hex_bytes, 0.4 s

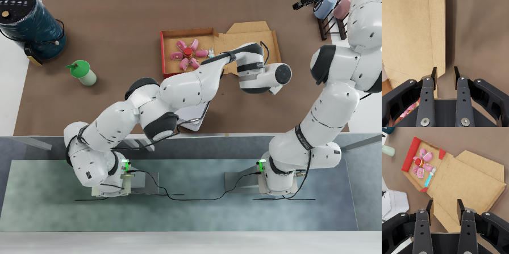R 457 863 787, -71 70 -7, 57 63 52, 39. L 285 1068 557, -11 89 43, 7 44 -89, 31. Camera 1131, 0 96 27, 100 0 0

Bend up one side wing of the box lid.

8008008008008008008E180180280A800800800A58
